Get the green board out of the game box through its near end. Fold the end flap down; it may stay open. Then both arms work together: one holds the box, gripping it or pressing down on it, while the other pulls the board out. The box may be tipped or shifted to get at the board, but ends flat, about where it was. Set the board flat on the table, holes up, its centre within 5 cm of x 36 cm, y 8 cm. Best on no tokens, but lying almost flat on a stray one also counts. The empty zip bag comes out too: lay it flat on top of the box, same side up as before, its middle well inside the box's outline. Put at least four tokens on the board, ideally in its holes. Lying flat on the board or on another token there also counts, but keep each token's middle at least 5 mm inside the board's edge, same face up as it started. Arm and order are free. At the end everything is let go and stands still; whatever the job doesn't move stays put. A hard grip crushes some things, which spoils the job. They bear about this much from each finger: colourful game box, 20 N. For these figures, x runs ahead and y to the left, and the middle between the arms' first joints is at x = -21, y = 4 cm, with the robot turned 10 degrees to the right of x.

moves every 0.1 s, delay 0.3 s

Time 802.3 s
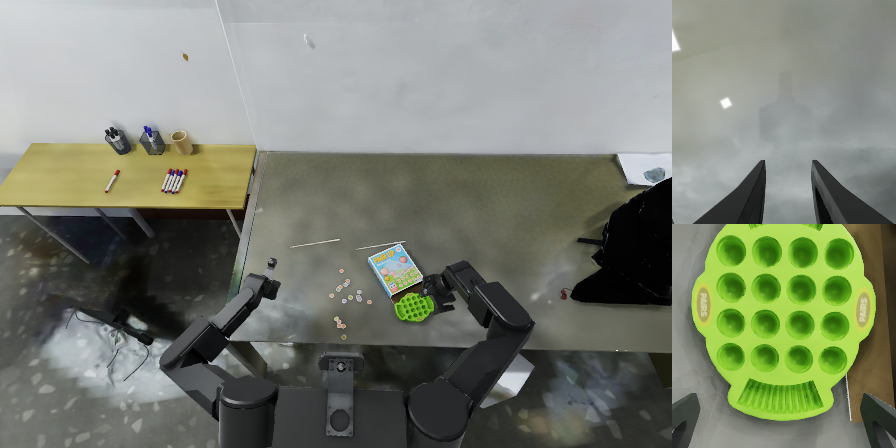C556 R578825381467594490468499595099e609734331 L429814388508596527595500470028e376761314

R499506504
R499503502
hold
hold
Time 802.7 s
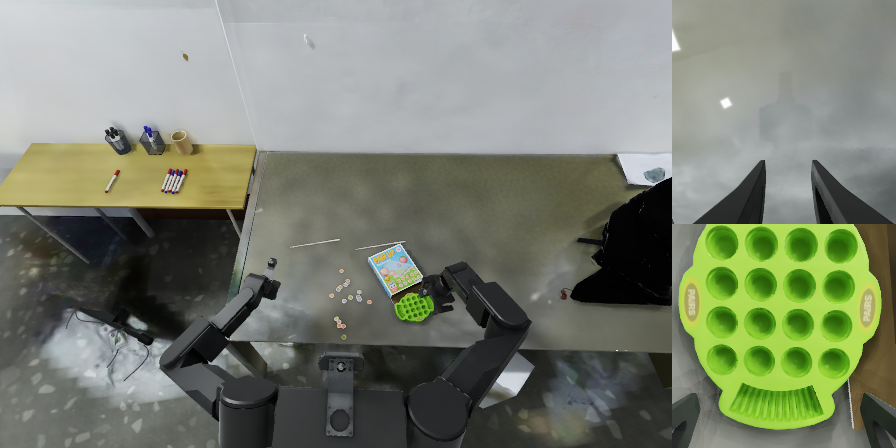C556 R578828381467594490468499595099e608735332 L429814388508596527595500470028e376761314

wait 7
R500503499500502500500
R501505498500503500500
R499503497
hold
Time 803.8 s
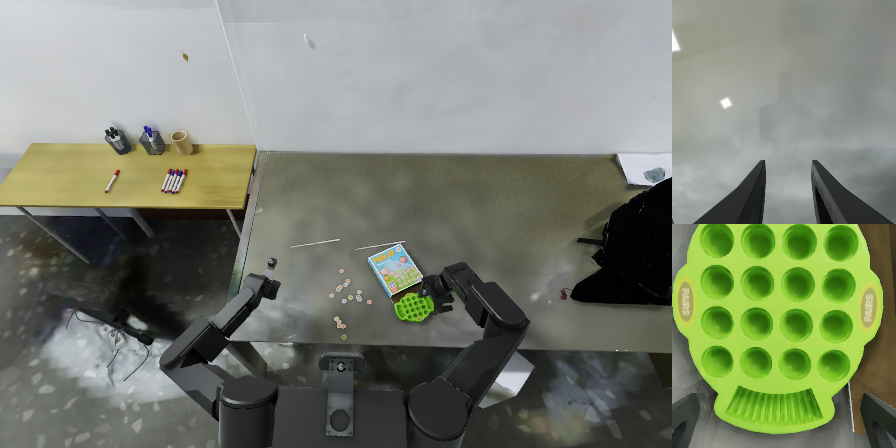C556 R578829381468594490468499595099e607736332 L429814388508596527595500470028e376761314

hold
hold
hold
hold
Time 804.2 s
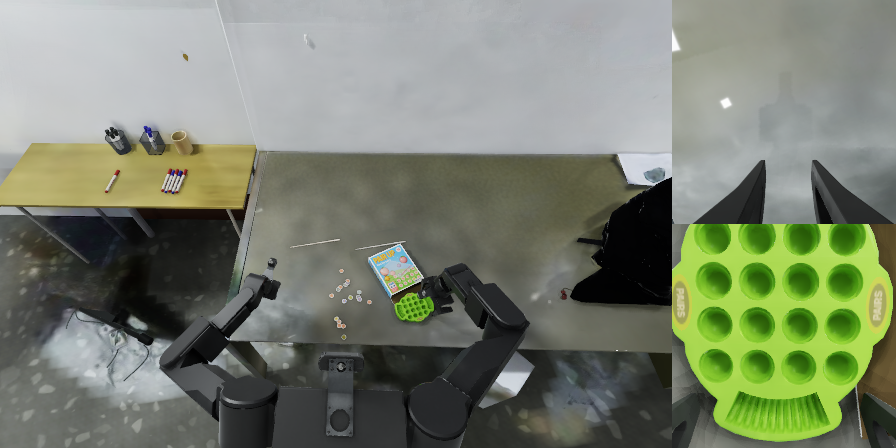C556 R578830381468594491470499595099e608737332 L429814388508596527595500470028e376761314

hold
R501500499500500500460
R500500500500500500460
R500500500500500500460
